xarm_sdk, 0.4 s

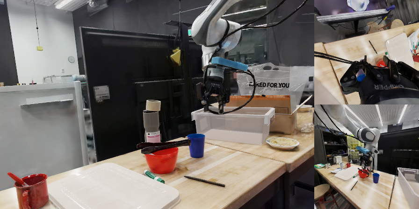R 407 -104 235, -18 30 -94, 33 92 23, 64. Camera -32 535 355, 76 -64 -11, -65 -76 -6
arm.set_servo_cartesian([406.6, -104.0, 235.0, 166.1, -15.4, 164.1])
arm.set_gripper_position(622)

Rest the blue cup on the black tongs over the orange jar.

arm.set_servo_cartesian([480.6, -122.9, 207.9, 174.8, -9.5, 163.5])
arm.set_gripper_position(435)
